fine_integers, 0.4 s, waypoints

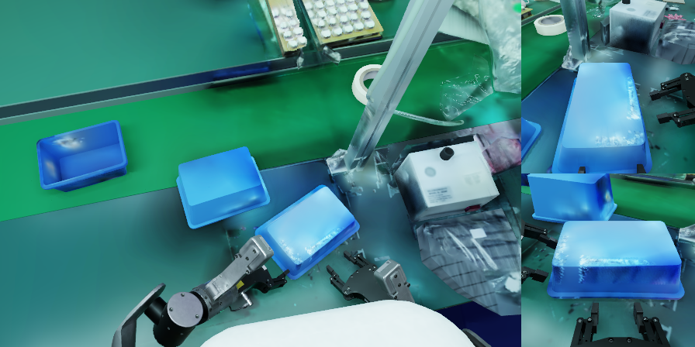R 242 -179 28, 83 39 -41, 42 -91 0, 43. L 281 -37 33, 35 -73 -59, -90 -43 -1, 65. Camera 107 28 833, 43 -10 -90, -22 -97 0
24204,-17884,2784,-23954,-5317,-15510,4330,28091,-3703,3342,20557,-13067,10580,6476

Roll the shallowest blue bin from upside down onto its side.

24421,-17817,2568,-23972,-5315,-15507,4441,27658,-3138,3979,20525,-13027,10542,6624
